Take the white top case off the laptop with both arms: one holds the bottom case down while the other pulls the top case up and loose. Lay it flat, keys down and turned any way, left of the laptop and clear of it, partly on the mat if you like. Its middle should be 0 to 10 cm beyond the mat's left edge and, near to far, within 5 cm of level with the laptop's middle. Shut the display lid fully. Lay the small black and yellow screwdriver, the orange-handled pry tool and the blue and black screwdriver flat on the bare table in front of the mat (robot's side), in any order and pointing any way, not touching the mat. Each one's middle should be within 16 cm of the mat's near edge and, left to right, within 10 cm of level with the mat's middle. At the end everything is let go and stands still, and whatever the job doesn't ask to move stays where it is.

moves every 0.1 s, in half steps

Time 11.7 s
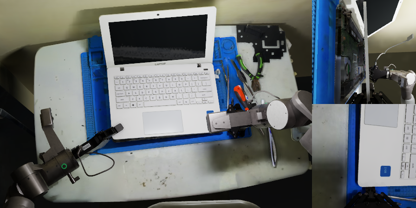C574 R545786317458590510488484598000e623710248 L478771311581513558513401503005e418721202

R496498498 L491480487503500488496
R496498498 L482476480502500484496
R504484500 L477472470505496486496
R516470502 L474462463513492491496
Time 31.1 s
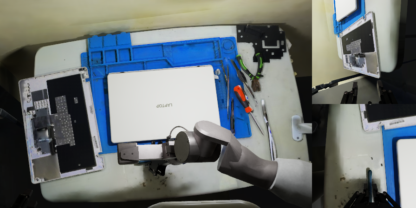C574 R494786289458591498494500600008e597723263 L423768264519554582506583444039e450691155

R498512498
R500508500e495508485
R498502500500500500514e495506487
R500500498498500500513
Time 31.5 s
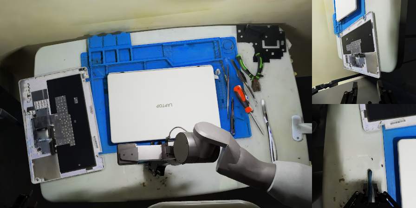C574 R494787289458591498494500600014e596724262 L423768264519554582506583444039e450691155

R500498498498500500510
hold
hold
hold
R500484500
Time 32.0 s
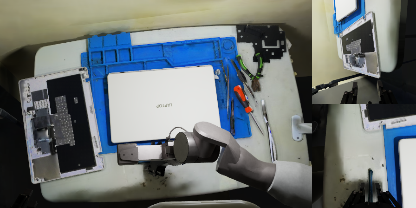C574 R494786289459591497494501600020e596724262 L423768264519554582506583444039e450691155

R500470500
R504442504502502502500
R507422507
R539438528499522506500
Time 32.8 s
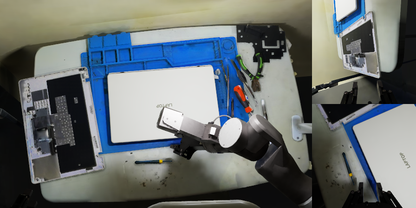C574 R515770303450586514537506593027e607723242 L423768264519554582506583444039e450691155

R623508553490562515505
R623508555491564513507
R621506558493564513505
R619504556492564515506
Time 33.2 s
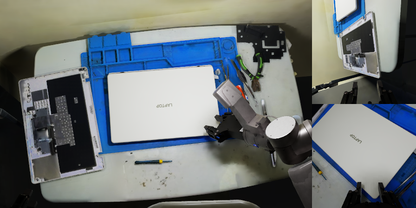C574 R539771315452581532572516567035e604724222 L423768264519554582506583444039e450691155

R621504558490564515500
R615504556493546511500
R607502557497530506500
R582500545500514502500
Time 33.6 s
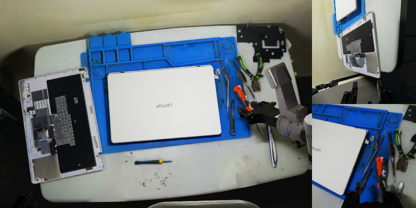C574 R561771326457580542587525543037e599725218 L423768264519554582506583444039e450691155

R557498532
R530500517
R511500507
hold
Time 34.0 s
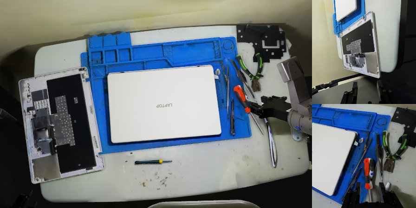C574 R566771329457579543587525542037e601725221 L423768264519554582506583444039e450691155

hold
R491512509500502500500
R482526518
R471534525500504500500
R469538529
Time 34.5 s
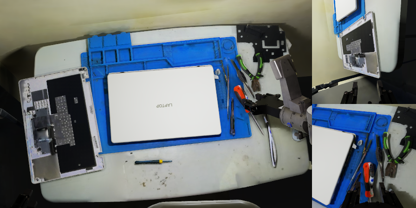C574 R563777333458580544588524540037e598727224 L423768264519554582506583444039e450691155

R474534521
R485530513
R493522507
R496518504
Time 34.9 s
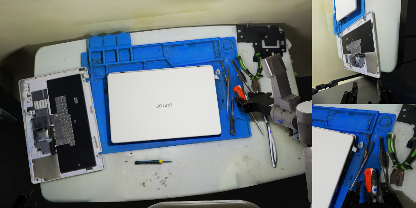C574 R560782335458579544588525540037e595729226 L423768264519554582506583444039e450691155

R496512502500502500462
R494508497500502500462
R494504497500500500474
R496504498500500500473
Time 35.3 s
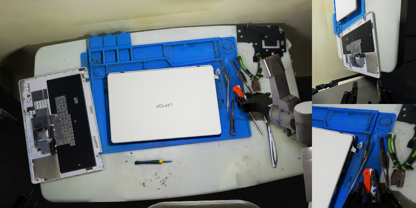C574 R559783335458579545589524539027e594729226 L423768264519554582506583444039e450691155

R498504498500500500473
R498504498
R498504496
R500504496
R500504498
R498504498
R500504496
R500504496
R500504498
R500504498
R500504496
R500504496
R500504498
R500504498
R500504496
R500504496
R500504498
R500504498
R500504496
R500504496
R500504498
R500504498
R500504496
R500486496
R500468498
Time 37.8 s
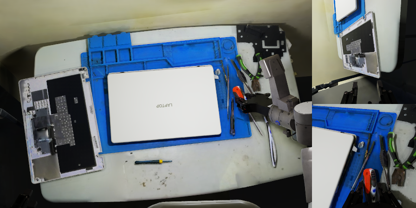C574 R559782335458580544589525539027e595729226 L423768264519554582506583444039e450691155

R491438493500494498490
R484420484500488498490
R449442453504466500490
R420476419504446500490
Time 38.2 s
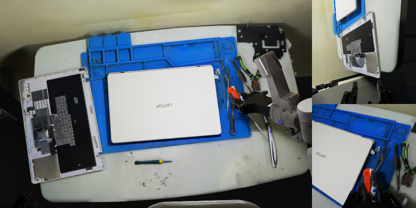C574 R551769328451579537580524554027e601726227 L423768264519554582506583444039e450691155

R408500392498438498490
R409500390498438498490
R406500392500436498490
R406500394500436498490
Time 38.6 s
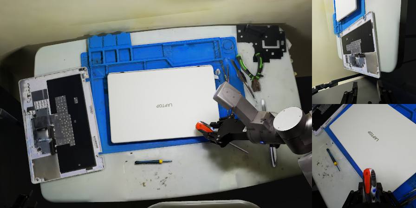C574 R531770306440579511548525584027e613720231 L423768264519554582506583444039e450691155

R406498396500436498490
R406496396502436500490
R409500404502440500490
R415504411502442500490
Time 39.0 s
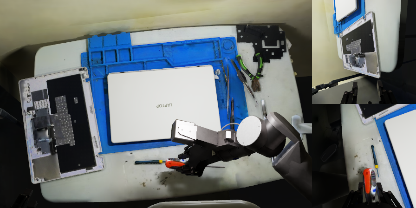C574 R513770284442580484507525597027e614719243 L423768264519554582506583444039e450691155

R443526444502462500490
R470544475502482500490
R491556493
R496552498
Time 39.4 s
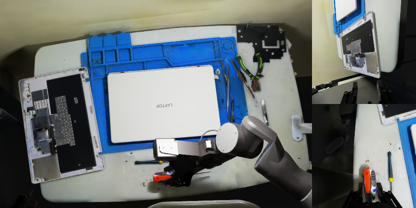C574 R507779279444580477494524597027e610721248 L423768264519554582506583444039e450691155

R500538498
R498524496
R498514500
R498508498
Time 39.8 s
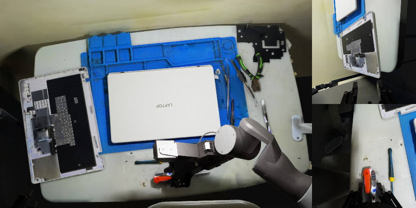C574 R507783279444580477494524597027e609722247 L423768264519554582506583444039e450691155

R498502498500502500514
R498498498500500500512
R498498500500500500510
hold
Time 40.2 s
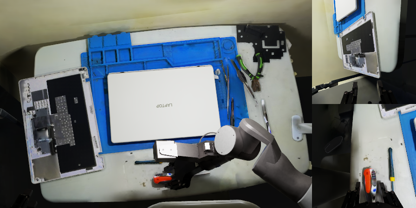C574 R507783279444580477495524597038e609722247 L423768264519554582506583444039e450691155

hold
hold
R498476500
R498452500
R515446516504522498500
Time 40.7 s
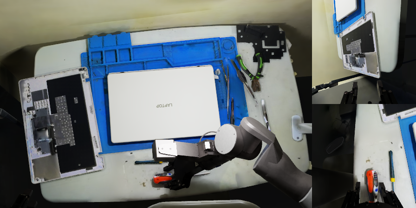C574 R507777279444580479498524597038e610721245 L423768264519554582506583444039e450691155

R531454527506544497500
R551476529509566495500
R563494535509582493500
R566502525507588493493
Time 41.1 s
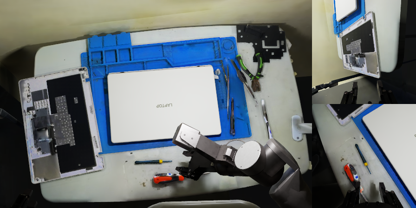C574 R516773288445583510540515590038e611721226 L423768264519554582506583444039e450691155

R564502525507588493493
R562502524505588494493
R561502528507588495500
R561502530507588495495
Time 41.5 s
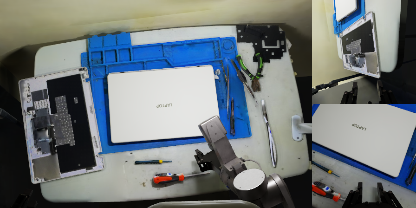C574 R533772298474583550591503541029e583717193 L423768264519554582506583444039e450691155

R561502530506588497500
R569504535504568496500
R574508540502548498500
R570502545504522496500
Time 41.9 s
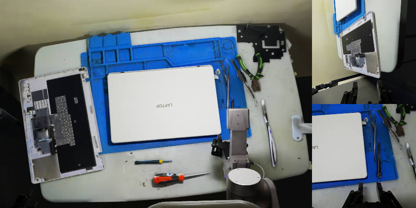C574 R547773306500581558600501499026e563715189 L423768264519554582506583444039e450691155

R554498538
R532498521e534520522
R513496509e525512511
R502498502
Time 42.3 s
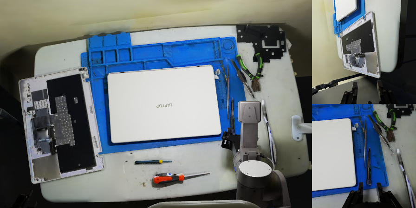C574 R552773309501581559600500498026e567718192 L423768264519554582506583444039e450691155

hold
hold
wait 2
R501512506
R501526510500502500500
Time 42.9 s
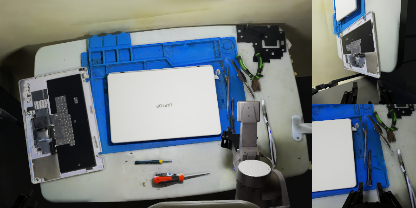C574 R552774310502581559600500498026e567719193 L423768264519554582506583444039e450691155

R501538510
R501540510498504500500e528516521
R501538512e538518524
R502530516
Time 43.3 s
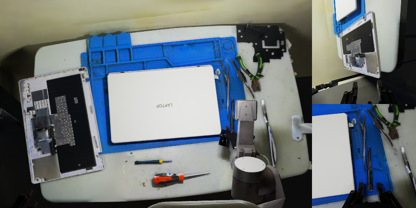C574 R552782312503581558600500496026e571721197 L423768264519554582506583444039e450691155

R501522510
R502518504
R500512502e537506512
R500508500e543506512
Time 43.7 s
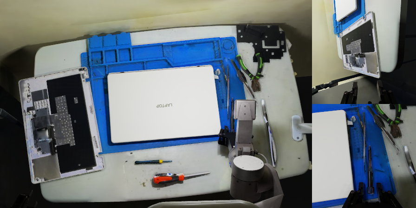C574 R552785313503581558600500495026e574723199 L423768264519554582506583444039e450691155

R502504502502496500473
R500506500500498500473
R500506498500500500486
R500504498500500500486e510502503
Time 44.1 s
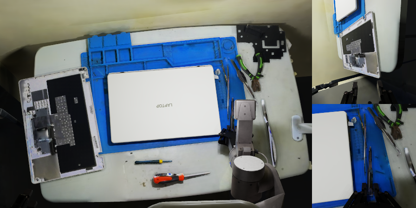C574 R552785314502581559600500496014e577723200 L423768264519554582506583444039e450691155

R500504498498500500486e510502505
R500504498
R500504498
R500504496
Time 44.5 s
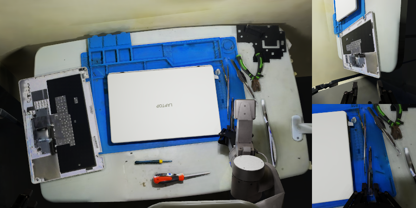C574 R552785314502581559600500496014e578723200 L423768264519554582506583444039e450691155

R500504496
R500504498
R500504498
R500504496
R500496496
R500488496
R500466496
R500448496e514496497
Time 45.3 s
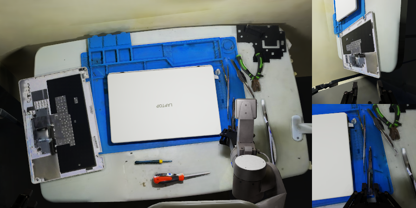C574 R553781313502581558600500496014e578723200 L423768264519554582506583444039e450691155

R498444498e518498502
R500450498
R498470500
R498490500
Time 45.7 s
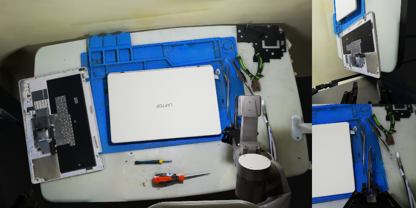C574 R553773312502581559600500496014e581723200 L423768264519554582506583444039e450691155

hold
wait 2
R494498495500488500490
R491500491500474500490
R486500480500448498490
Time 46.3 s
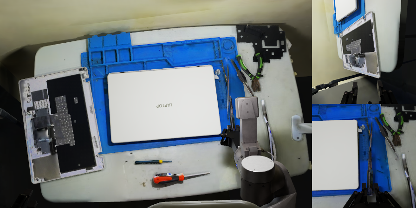C574 R551773311496581558600501505014e585722200 L423768264519554582506583444039e450691155

R485500474500428498490
R489500473502420496490
R489500473503420494490
R487500471503418494490
